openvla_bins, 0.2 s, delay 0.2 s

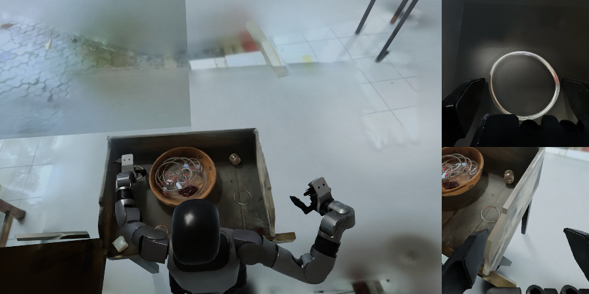R 278 155 896, -44 -24 87, 85 -41 31, 81. L -389 115 1178, -7 -8 99, 100 -7 6, 80. Camera 1068, 1 -55 -84

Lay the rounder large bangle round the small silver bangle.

128 128 128 128 128 128 255 128 128 128 128 128 128 255
